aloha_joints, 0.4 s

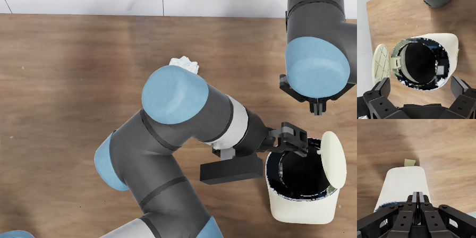R joints -195 -105 112 -84 -105 -3, 331 -270 257, -28 -19 -94, -16 -96 24, 1. L joints -246 -104 117 -137 -110 118, 246 -179 266, -10 -61 -79, 13 77 -62, 85. Camera -5 18 1087, 38 -5 -92, -12 -99 0
[-4.294, -1.808, 2.048, -2.395, -1.918, 2.053, 1.00, -3.412, -1.833, 1.951, -1.467, -1.830, -0.048, 0.01]

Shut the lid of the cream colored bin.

[-4.305, -1.776, 2.046, -2.495, -1.949, 2.020, 1.00, -3.422, -1.841, 1.971, -1.468, -1.816, -0.060, 0.00]
